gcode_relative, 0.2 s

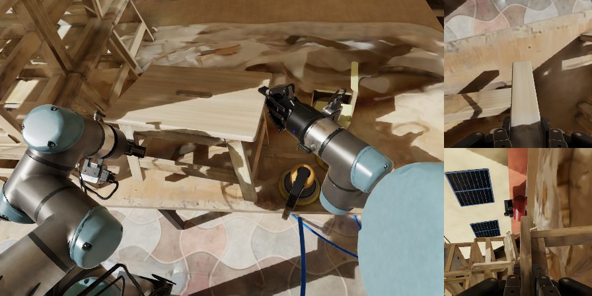R 535 47 278, 67 73 -14, -20 0 -98, 17. L 367 380 198, 42 13 -90, 5 98 16, 38. Camera 77 -3 761, 50 21 -84, 22 -97 -11

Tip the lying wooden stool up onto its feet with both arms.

T1 G91 G1 X-3.3 Y1.1 Z-3.2 A-0.1 B-3.1 C0.2 S0.4
T2 G91 G1 X0.2 Y0.5 Z-11.4 A0.0 B-3.1 C0.2 S0.0
